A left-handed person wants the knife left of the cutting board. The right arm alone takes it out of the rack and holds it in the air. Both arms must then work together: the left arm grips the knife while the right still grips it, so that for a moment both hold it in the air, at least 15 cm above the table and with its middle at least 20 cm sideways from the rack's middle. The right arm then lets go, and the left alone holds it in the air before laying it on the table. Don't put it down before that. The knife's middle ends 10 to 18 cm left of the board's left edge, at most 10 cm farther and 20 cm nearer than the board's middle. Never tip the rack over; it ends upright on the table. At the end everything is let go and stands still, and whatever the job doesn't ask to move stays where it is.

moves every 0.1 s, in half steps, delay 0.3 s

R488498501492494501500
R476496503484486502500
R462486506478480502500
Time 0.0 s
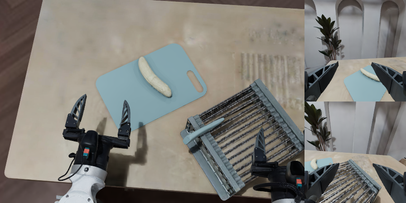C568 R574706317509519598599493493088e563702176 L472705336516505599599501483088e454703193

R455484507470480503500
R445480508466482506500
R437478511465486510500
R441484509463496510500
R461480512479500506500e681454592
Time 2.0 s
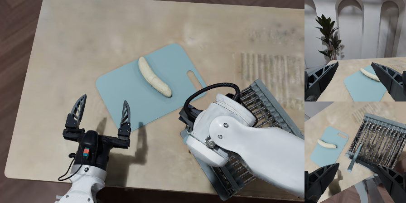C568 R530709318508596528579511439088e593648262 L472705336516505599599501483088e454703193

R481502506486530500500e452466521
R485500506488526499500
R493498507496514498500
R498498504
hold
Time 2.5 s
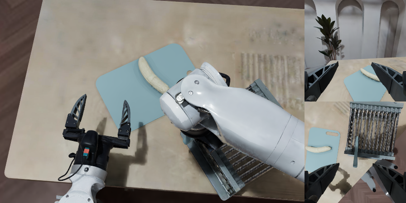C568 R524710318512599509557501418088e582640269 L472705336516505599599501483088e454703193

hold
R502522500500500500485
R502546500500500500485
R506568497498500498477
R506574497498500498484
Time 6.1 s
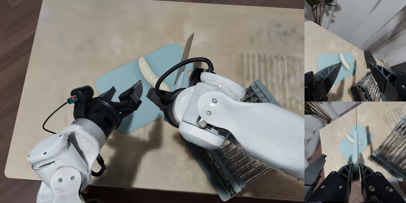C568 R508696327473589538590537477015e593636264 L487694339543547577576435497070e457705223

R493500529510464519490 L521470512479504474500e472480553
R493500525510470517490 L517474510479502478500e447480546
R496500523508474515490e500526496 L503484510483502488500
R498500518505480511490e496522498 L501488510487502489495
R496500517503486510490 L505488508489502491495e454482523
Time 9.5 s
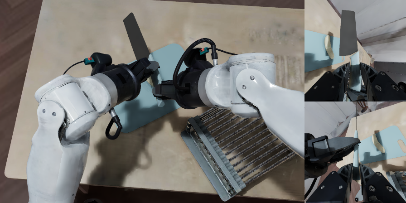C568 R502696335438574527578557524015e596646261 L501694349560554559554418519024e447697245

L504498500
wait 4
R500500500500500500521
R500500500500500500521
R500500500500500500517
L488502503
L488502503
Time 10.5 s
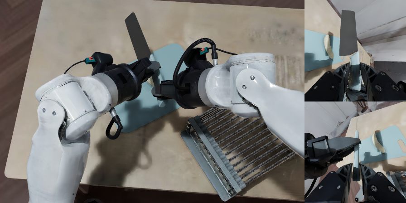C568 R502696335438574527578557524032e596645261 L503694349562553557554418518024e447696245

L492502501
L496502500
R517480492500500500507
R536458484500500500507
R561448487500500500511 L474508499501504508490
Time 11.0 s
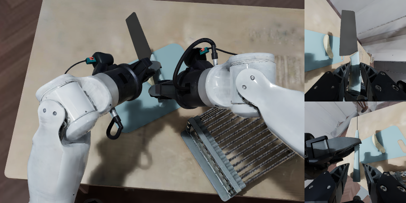C568 R502696335438574527578557524035e597645261 L502693349561554558554418518024e446696246

R573452486500500500508 L447516496500510518490
R579464489502502500511 L415526495499516530490e411464512
R577474489502502500508 L399530497502520536490e391450512
R561482491500500500511 L373536500503520542490
R550486494500500500508 L369540499501520544490
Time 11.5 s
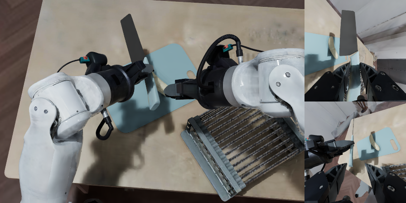C568 R514686331438574526578558524049e604641256 L497696347560559554562423515024e441694246

R526492497 L373548498501522544490e393422498
R512496501e507480493 L377552496501522542490e369382495
Re504478498 L349554499503520548490
R506500501 L340546506505518548490
R504500500 L354550504505520544490
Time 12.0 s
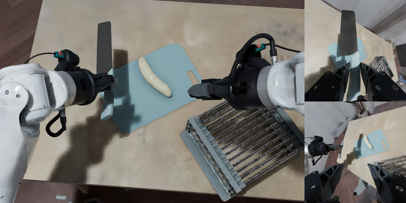C568 R525683329437573526578558525061e611639250 L470710344547578540587450494024e416678247

L362550507507520542490
L378550510506516538490
L401564501502516534490
Re502480500 L429558498499512524490e497478508
Re502478500 L447544498500508516490e497480508
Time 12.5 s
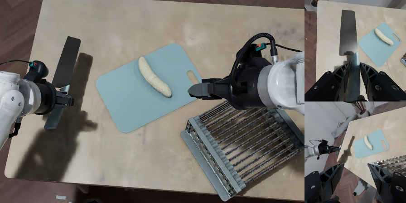C568 R525682329438574526578557524061e611636250 L437727344522590537596487475024e401658246

L469504512505504508490
L487496510
hold
hold
hold
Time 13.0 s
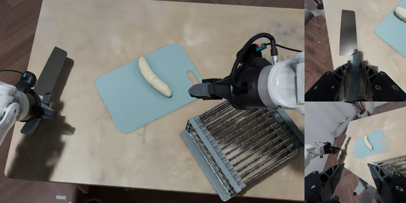C568 R525682329438574527578557524061e612635250 L426736343513593536595499467024e400655246

hold
hold
hold
hold
L500516500
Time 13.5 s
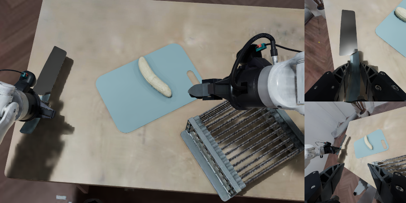C568 R525683329438574526578557524061e612634250 L426736343513593536595499468024e401656247

L502534500
L504550496
L506554495
L504548496
L504542496
L502530496e507500509
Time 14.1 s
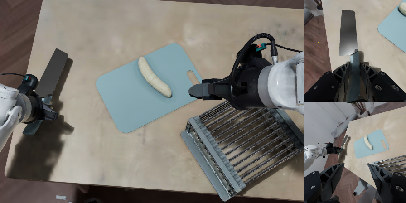C568 R525683329438574526578557524061e612634250 L426744344513592536595500468024e402657248

L502522496e505496509
L499500506
L500500500500500500490
L500500500
hold
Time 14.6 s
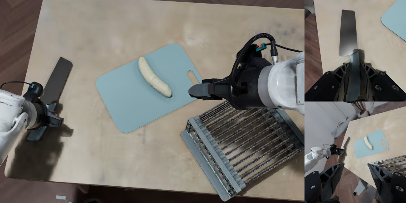C568 R525683329438574526578557524061e612634250 L426750343513593535595499467024e403659249

hold
hold
hold
L500498500502500500521
L500498500502500500521
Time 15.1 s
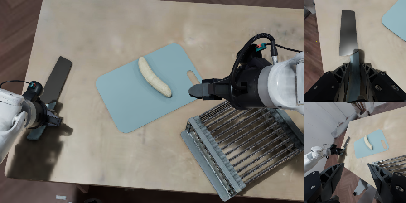C568 R525683329438574526578557524061e612634250 L426750343513593535594499467024e404659249

L495478491500500500517
L492458483
L485434477
L483424474
L481432478
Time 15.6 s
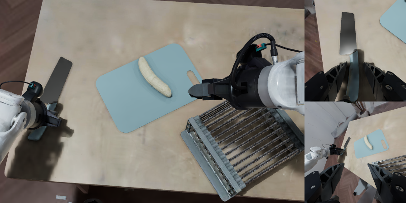C568 R525683329438574526578557524061e612634250 L427746341514593535594498467044e402657247

L484446482
L489470491
L494488499
hold
Le498490502
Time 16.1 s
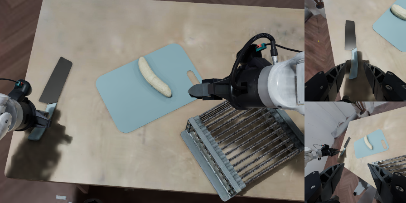C568 R525683329438574526578557524061e612634250 L425733336514593535594498467044e396651241

Le498490502
L499490508
L498496502
L499506494
L500504496
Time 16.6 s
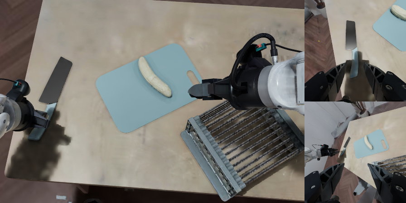C568 R525683329438574526578557524061e612634250 L424732337514592536594499467044e396649241

hold
hold
hold
hold
hold
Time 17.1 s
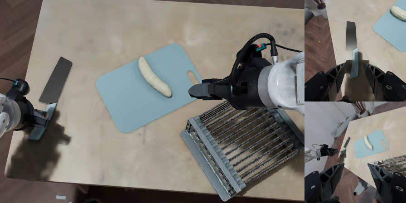C568 R525683329438574526578557524061e612634250 L424732336513593535594499467044e396649241

hold
hold
hold
hold
hold
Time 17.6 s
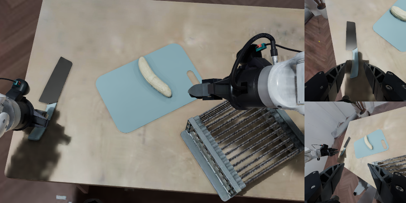C568 R525683329438574526578557524061e612634250 L424732336513593535594499467044e396649241

hold
hold
hold
hold
hold
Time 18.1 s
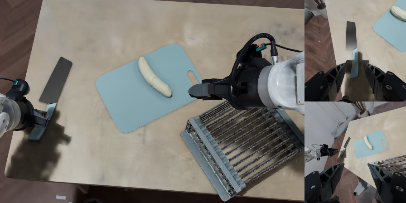C568 R525683329438574526578557524061e612634250 L424732336513593535594499467044e396649241

done
